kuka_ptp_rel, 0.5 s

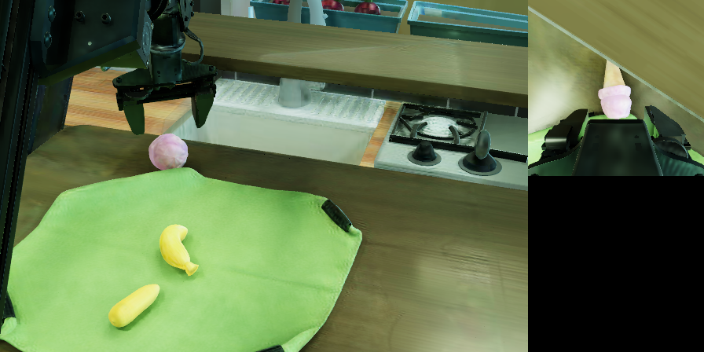R joints 14 43 -33 5 62 -23, 483 129 71, 28 16 -95, 56 -83 3, 55. Camera -151 -199 404, 82 29 -49, 34 -94 0

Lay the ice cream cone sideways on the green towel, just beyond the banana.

PTP_REL {A1 0.35, A2 1.75, A3 0.33, A4 0.01, A5 -2.29, A6 0.24}
GRIP(56.0)
